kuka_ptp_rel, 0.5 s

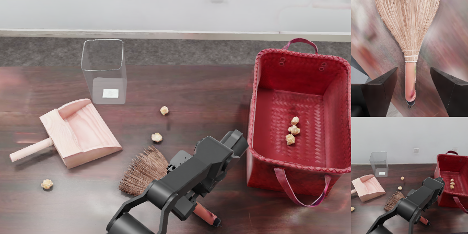R joints -57 79 52 -63 -18 -90, 163 -154 74, 26 16 -95, 54 -84 0, 55. Camera -287 37 1074, 55 -18 -81, -31 -95 0

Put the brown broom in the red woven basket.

PTP_REL {A1 0.14, A2 -0.06, A3 -1.42, A4 1.31, A5 -0.30, A6 -0.45}
GRIP(55.5)
